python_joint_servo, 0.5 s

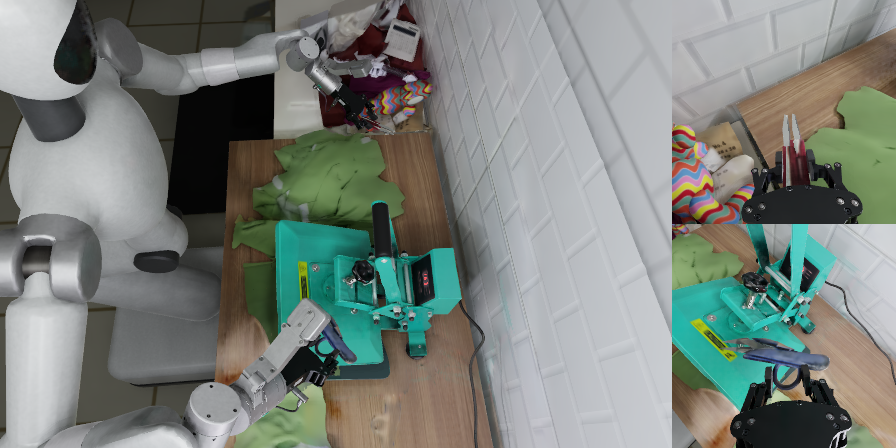R joints -12 64 39 -114 18 54 77, 392 -352 321, 54 44 -71, 71 -70 11, 35. L joints -17 36 6 -78 -16 34 -39, 569 313 102, 70 -40 -59, -49 -87 1, 29. Camera 401 -495 1054, 4 45 -89, 100 -9 0
right.servo_j([-0.216, 1.124, 0.679, -1.989, 0.307, 0.941, 1.337])
right.gripper.move(0.035)
left.servo_j([-0.298, 0.634, 0.108, -1.365, -0.273, 0.594, -0.689])
left.gripper.move(0.029)

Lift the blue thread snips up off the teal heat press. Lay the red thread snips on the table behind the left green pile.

right.servo_j([-0.166, 1.076, 0.536, -2.260, 0.665, 1.098, 0.988])
right.gripper.move(0.022)
left.servo_j([-0.697, 0.392, 0.334, -0.868, -0.149, 0.438, -0.662])
left.gripper.move(0.015)
